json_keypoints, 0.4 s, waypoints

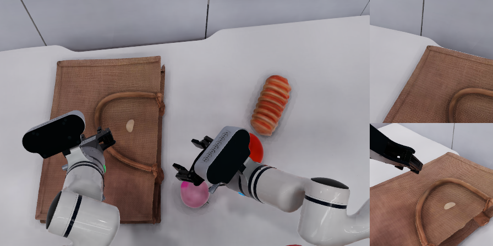R 356 22 157, 48 51 -71, 73 -68 0, 53. L 415 203 162, 61 7 -79, 27 -95 13, 29. Camera 110 59 1032, 34 -4 -94, -12 -99 0
{"right": {"points": [297.8, -40.0, 242.3, 328.9, 46.5, 156.9, 382.3, -3.2, 157.2]}, "left": {"points": [342.0, 195.3, 257.0, 421.5, 180.1, 165.1, 408.1, 226.7, 158.8]}}

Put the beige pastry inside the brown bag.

{"done": true}
